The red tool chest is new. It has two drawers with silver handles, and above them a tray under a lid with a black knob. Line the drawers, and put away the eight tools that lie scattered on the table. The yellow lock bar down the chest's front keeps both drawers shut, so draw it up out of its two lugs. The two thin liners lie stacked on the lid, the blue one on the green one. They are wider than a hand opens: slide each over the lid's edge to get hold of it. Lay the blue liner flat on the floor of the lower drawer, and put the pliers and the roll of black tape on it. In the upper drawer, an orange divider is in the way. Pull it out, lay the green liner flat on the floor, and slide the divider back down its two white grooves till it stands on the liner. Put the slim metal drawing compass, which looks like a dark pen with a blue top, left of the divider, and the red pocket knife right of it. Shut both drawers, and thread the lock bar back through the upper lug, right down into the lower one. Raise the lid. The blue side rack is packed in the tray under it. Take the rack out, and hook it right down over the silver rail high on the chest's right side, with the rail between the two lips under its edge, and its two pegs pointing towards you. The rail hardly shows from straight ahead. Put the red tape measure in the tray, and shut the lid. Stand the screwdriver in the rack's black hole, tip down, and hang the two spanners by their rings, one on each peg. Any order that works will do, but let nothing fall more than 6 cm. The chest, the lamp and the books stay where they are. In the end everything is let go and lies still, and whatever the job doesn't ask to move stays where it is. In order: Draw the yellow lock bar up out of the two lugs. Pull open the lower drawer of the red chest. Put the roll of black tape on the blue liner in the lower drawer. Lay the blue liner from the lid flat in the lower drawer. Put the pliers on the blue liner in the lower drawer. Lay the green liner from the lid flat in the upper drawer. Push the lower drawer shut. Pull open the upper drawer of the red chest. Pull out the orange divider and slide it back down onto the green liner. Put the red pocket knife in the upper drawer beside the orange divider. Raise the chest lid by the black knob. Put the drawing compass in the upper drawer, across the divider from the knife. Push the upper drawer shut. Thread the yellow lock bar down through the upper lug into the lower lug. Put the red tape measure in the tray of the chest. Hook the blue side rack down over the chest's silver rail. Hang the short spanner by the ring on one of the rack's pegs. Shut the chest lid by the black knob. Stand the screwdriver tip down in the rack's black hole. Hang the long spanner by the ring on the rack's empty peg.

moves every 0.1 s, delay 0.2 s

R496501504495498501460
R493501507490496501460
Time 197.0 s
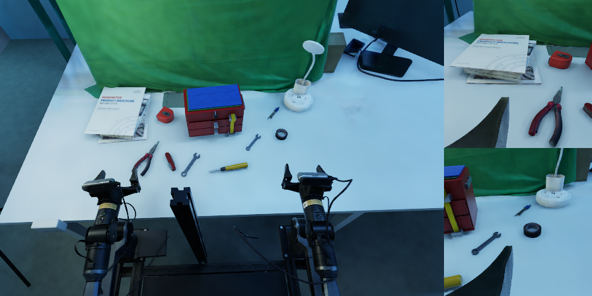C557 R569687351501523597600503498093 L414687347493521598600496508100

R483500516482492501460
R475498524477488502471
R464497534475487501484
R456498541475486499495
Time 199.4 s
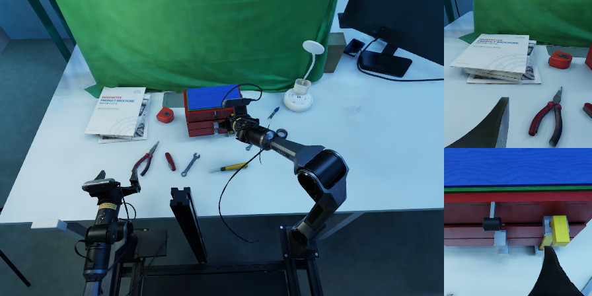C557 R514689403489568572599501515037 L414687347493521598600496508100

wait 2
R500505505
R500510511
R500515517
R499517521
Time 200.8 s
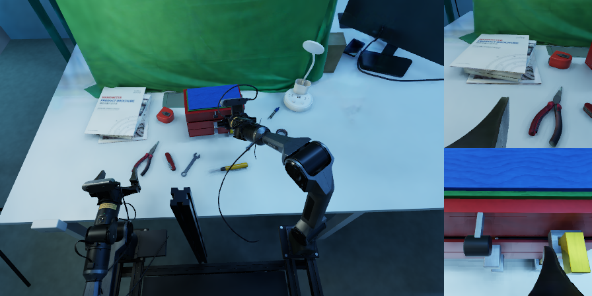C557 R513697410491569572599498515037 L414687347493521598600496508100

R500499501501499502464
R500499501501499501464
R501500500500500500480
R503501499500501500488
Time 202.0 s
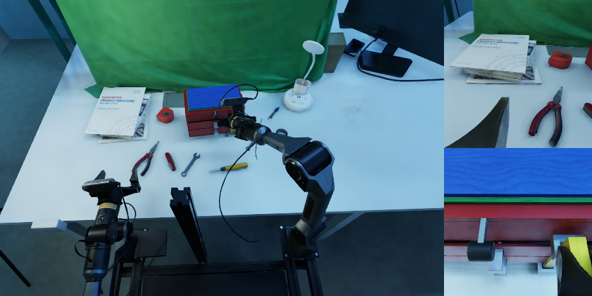C557 R513697411488568573599500516014 L414687347493521598600496508100

R500487499
R500471499 L504502503495503499460
R499456499 L509503505490505498460
R499441499 L518505511482509496460
R499433499 L525504516476513495470
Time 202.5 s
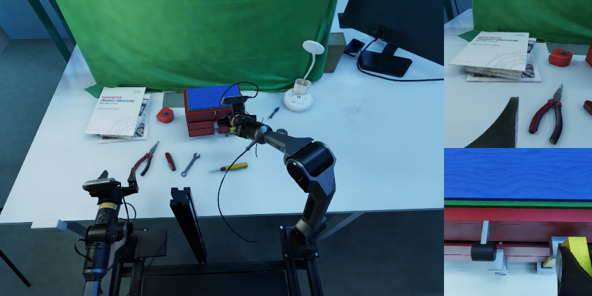C557 R513692411488568572599500516014 L415689347494526596600497507066

R499432498 L535506522472515496484
R500431498 L542508525469516497495
R500443497 L551511531469514499500
R499454497 L557513534469512502500
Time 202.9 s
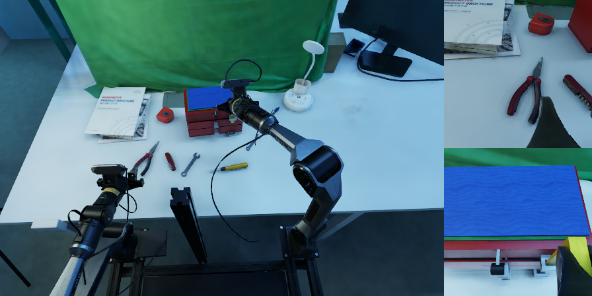C557 R513669411489568572599500515014 L427692355514559580599490489036

R504477496498503503490 L561514539474507506500
R509494494496506507490 L563515540478504508500
R518511490492513514490 L564516541485499508500
R524520486489518519490 L563517542490496509500
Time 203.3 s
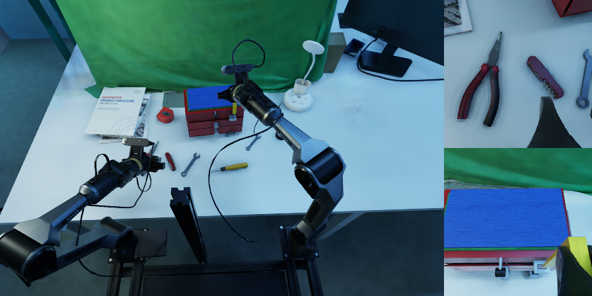C557 R515662411490570571599501512014 L444697367518580558598491482036

R528526483486521523490 L563516542496492508500
R529528482486523525490 L563515543500490507500
R528528482486523526490 L562514543505487505500
R527527483487524527490 L562514543508485504500
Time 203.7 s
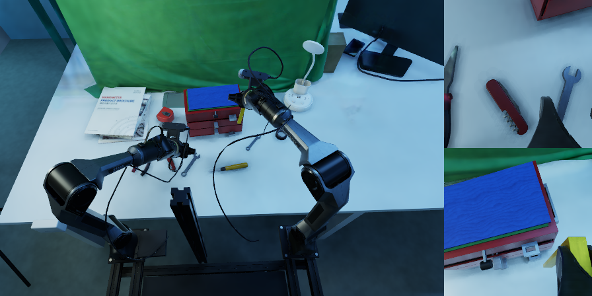C557 R526672405492578561597521486014 L466704382507586550599500488036

R527526484487524527490 L559512542512484501500
R527526485488524527490 L557511540514484499500
R527526485488524526490 L544507531513486498500
R527526486488524526490 L533504524511489497500
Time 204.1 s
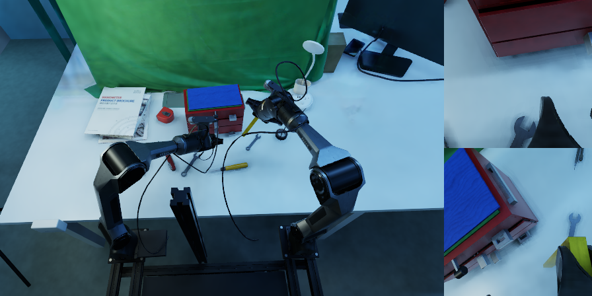C557 R539684397486587548576540449014 L488711398495579561600502505036

R527526486488524526490 L517500513507493498500
R527525487488523525490 L507497507504496499500
R527525487488523525490 L502496503502497500500
R528526487488523525490 L501496502
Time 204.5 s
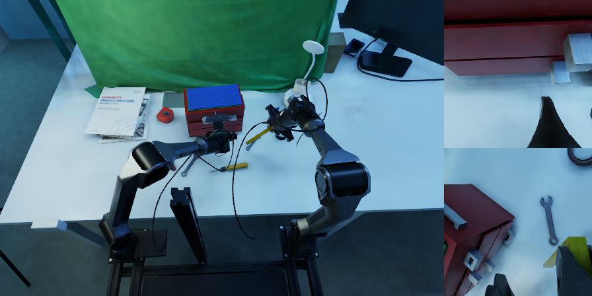C557 R549693392477589539549545425014 L494713402492575565599500511036

R527529485486523525490 L501497501
R527532484485523526490 L501497500
R527532484485523526490 L501497500
R527531484485522526490 L501498500
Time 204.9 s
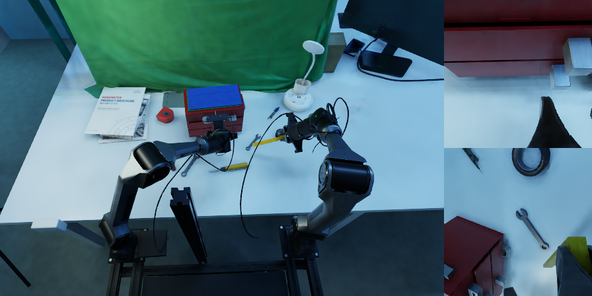C557 R562703386464587534507539408014 L494712402491575566599500513036

R527531484486522526490
R527530485486523526490
R525528486487522525490
R523526488488520523490
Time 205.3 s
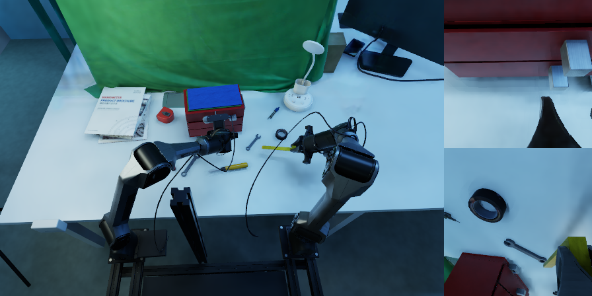C557 R572712382452582531476522405014 L494712403491574566599500513036

R515523492491514518490
R507520496495509513490
R501518500498505508490
R498517502500502505490
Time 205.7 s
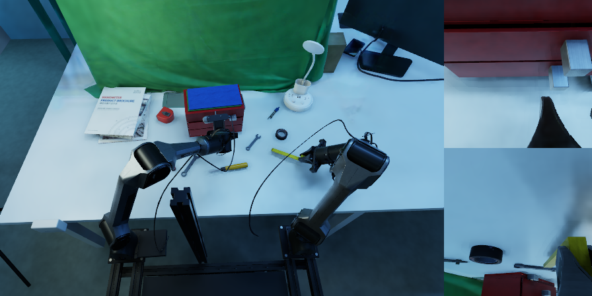C557 R580722378444576531455503411014 L495712403491574566599500513036

R497512503501501503490
R498506504
R498503504
R498502503
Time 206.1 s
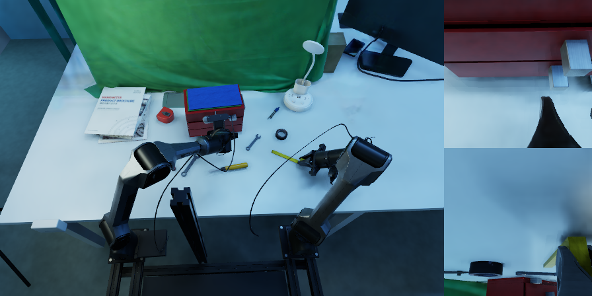C557 R580725377442575532454502411014 L495712403491574566599500513036

R498502503500500501520
R498502503500500501520
R499502503500500501514
R499501503
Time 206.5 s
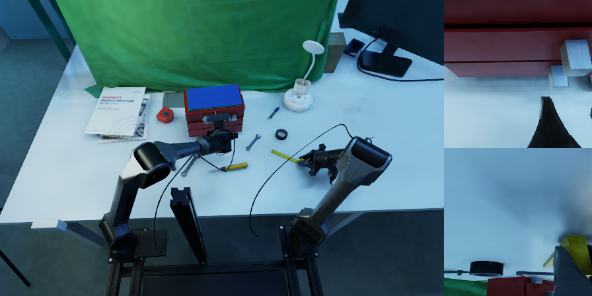C557 R580725377441575532454501411032 L495712403491574566599500513036

R499500502
R500499502
hold
hold
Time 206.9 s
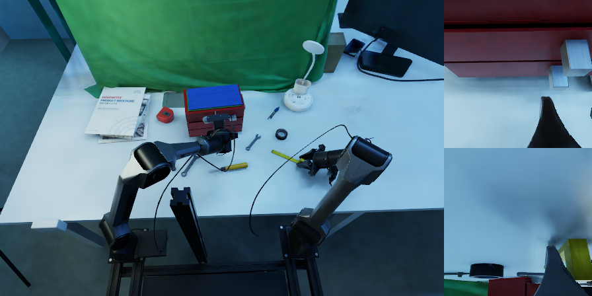C557 R580725378441574532453501412032 L495712403491574566599500513036

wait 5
R500492500 L498507508
R500484500 L497514516
R499478499 L496518522
R498474497 L495519524
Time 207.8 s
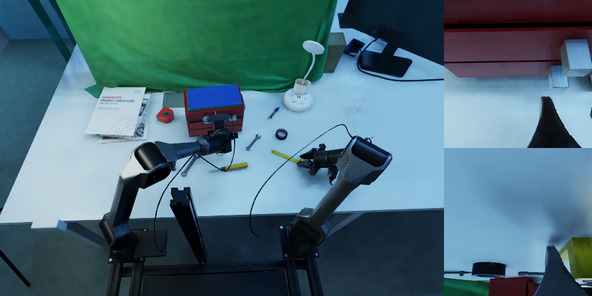C557 R580723379442574533452502412032 L494714404490574566599501513036

R498482496 L496512517
R498489496 L498505510
R501491495501495498540 L500500505
R504489494503490494540 L500499504
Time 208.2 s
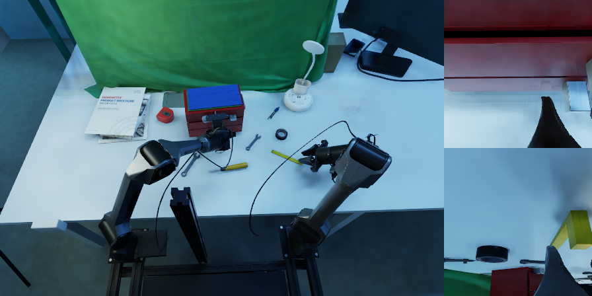C557 R580719379441574533453502412040 L493719409490575566599501514036

R506484495506481489525 L500499503
R507481496508473484506 L500500503
R504483501510468481500 L499500503501500499474
R500485505511466480500 L499500502501500499474
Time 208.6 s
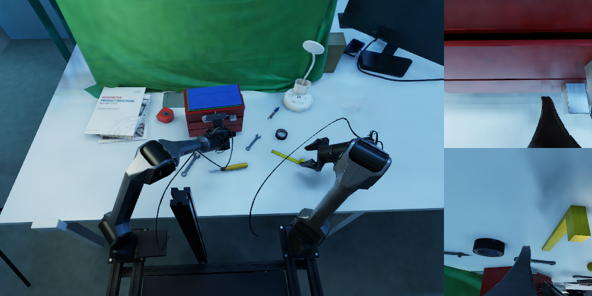C557 R583715378444578528468511406072 L493718409490575566599501514036

R497490509511466480500 L499500501500500500487
R495492512511466480500 L499500500500500500494
R494495515511466479500 L498500500500500500494
R494497519512466478500 L499500500500500500494
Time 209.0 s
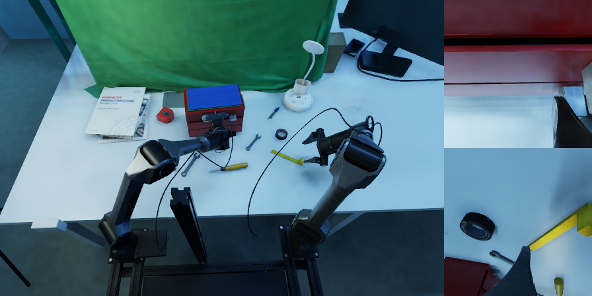C557 R581713382453586518514527405072 L493718410491574566599500513016

R493498524513467477500 L499500500500500500504
R492499528514467478500
R491500530514467478500
R491501531514467478500
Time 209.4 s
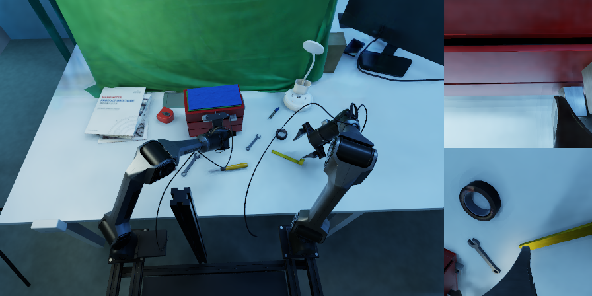C557 R577713387464592514550532420072 L493718410491574566599500513016

R490503532513467477500
R491503532513467477500
R490503533513467478500
R490502534513467478500
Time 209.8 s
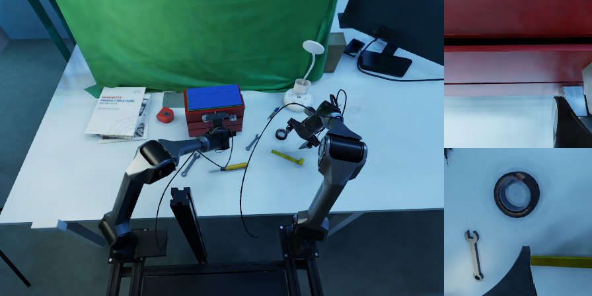C557 R572715398481596518585526455072 L493718410491574567599500513016

R490501533513468478500
R491500533514469479500
R494499527511475483500
R496499522509480487500
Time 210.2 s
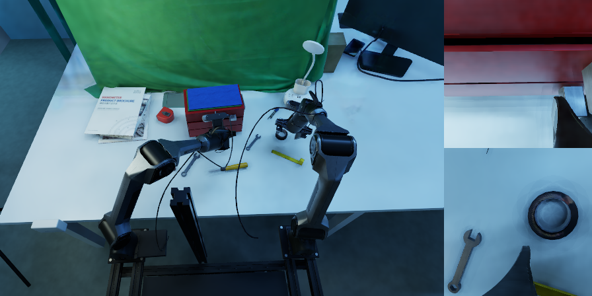C557 R568717408493596526599510491072 L493718410491574567599500513016

R500498514506489492500
R502497509505494495500
R503496506503498497500
R503497505503499498500
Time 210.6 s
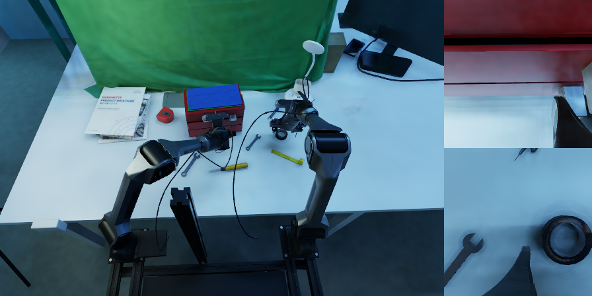C557 R567717411496595530600503504072 L493718410491574567599500513016

R503497504
R503497504
R502498503
R501498502
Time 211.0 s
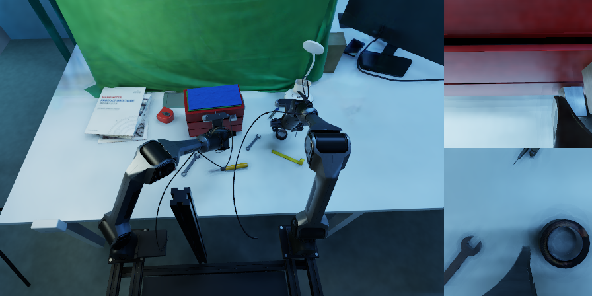C557 R567717412497595532600502504072 L493718410491574567599500513016

hold
hold
hold
R502507500 L502500491
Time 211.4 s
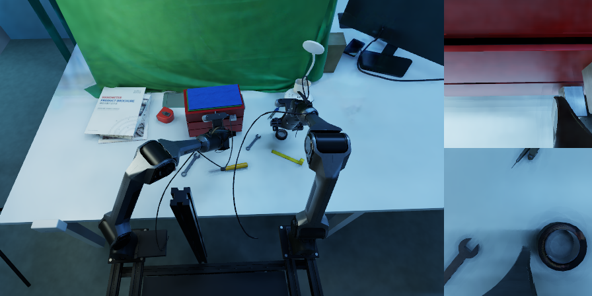C557 R568717413497595532600501505072 L493718410491574567599500513016

R503516501 L504501482
R502524500 L505501470
R502530498 L507501460
R501525497 L506501467
R501520497 L506501465
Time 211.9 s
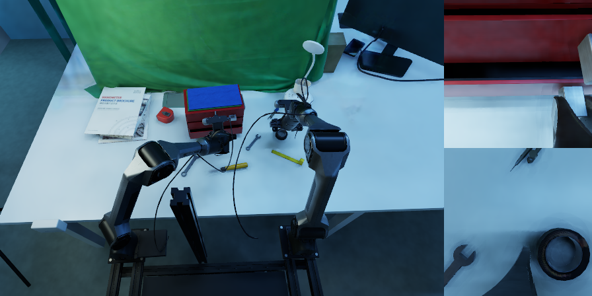C557 R568722414498594534600500506072 L494718401492574567599499513016

R501518497 L506501462
R500516497 L506501464
R500513496 L506501467
R500509496 L505501471
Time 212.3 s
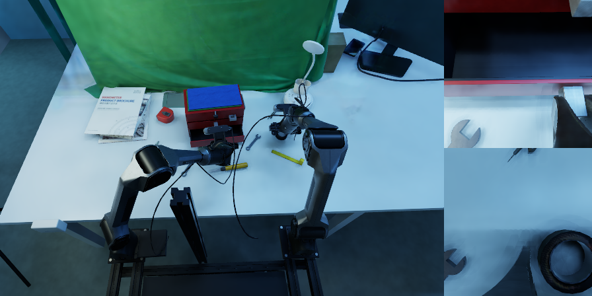C557 R568726414498594534600500506072 L496718392492574567599499513016

R500506496 L505501474
R500506496 L505501478
R500506496 L504501481
R500505496 L503500486
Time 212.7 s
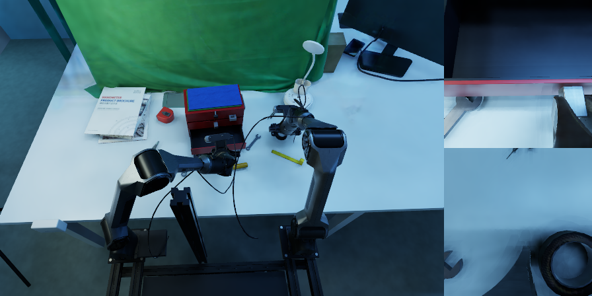C557 R568727414498594534600500506072 L497718384492574567599499513016

R501503497 L503501487
L503501488
L504500487
L504501486
